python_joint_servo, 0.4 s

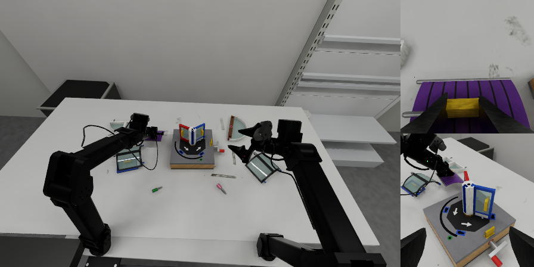R joints 2 76 74 -40 -51 -31, 326 -177 253, 50 77 -39, 84 -55 -1, 87. L joints -13 103 74 -12 -8 -5, 490 216 84, 73 -5 -69, -6 -100 1, 30. Camera -59 -33 739, 64 -1 -77, 2 -100 3
right.servo_j([0.029, 1.324, 1.289, -0.691, -0.883, -0.549])
right.gripper.move(0.087)
left.servo_j([-0.233, 1.791, 1.288, -0.216, -0.132, -0.096])
left.gripper.move(0.030)

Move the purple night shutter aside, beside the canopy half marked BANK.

right.gripper.move(0.088)
left.servo_j([-0.085, 1.766, 1.261, -0.183, -0.017, -0.017])
left.gripper.move(0.000)
